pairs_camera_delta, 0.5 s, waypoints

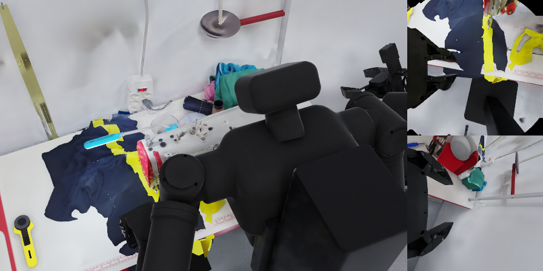R 461 -173 1592, -54 -16 83, 76 -52 40, 108. L -152 318 1393, -2 51 86, 55 73 -42, 40. Camera 1352, 0 -61 -79

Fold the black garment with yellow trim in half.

L: position x=+21 y=+16 z=+27 rotation rx=-6.4 ry=+2.4 rz=+1.7 grip=-1
